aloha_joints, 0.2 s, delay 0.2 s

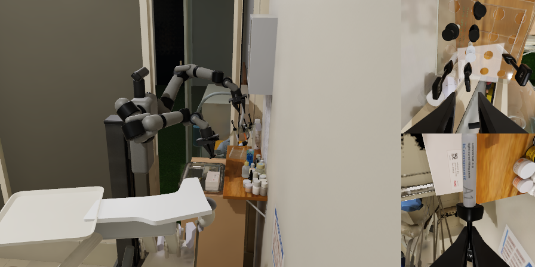R joints 43 114 91 -149 14 62 -88, 385 -244 149, 28 -23 -93, 96 -2 29, 4. L joints 33 145 83 -109 52 41 -67, 522 163 243, 32 -5 -95, -95 0 -32, 24. Camera 487 -1752 810, -10 93 -34, 99 10 0
[0.571, 2.523, 1.445, -1.899, 0.902, 0.709, -1.168, 0.26, 0.751, 1.997, 1.583, -2.605, 0.251, 1.083, -1.537, 0.04]

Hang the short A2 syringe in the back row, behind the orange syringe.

[0.600, 2.526, 1.436, -1.885, 0.899, 0.707, -1.147, 0.26, 0.751, 1.997, 1.583, -2.605, 0.251, 1.083, -1.537, 0.00]
